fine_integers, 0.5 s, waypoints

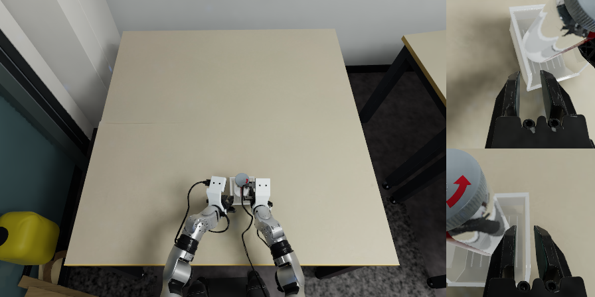R 471 -105 55, 85 6 -53, 0 -100 -10, 17. L 438 -10 62, 63 -40 -67, -23 -92 33, 21. Camera 79 6 1070, 49 0 -87, -3 -100 -1
47060,-10472,5468,-26684,669,-14829,1740,43840,-1007,6195,25488,-1363,9952,2083

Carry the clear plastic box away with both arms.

44001,-10580,8299,-26644,704,-14747,1832,41066,335,9788,25427,-1399,9886,2116
